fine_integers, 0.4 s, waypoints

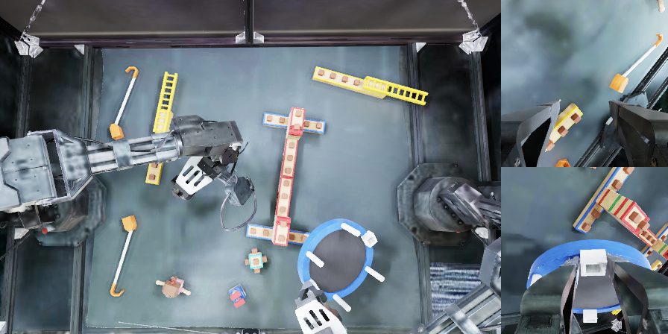R -174 -122 166, 43 12 -89, 75 50 43, 23. L 41 150 92, -39 49 -78, -64 46 62, 49. Camera 0 -7 853, 11 1 -99, 0 -100 -1
-17367,-12159,16563,13504,24240,4619,2331,4131,15017,9194,12199,-25499,-9767,4902

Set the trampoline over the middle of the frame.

-13288,-7275,22122,18029,20835,8193,0,1746,15541,9653,15516,-20072,-11865,4552
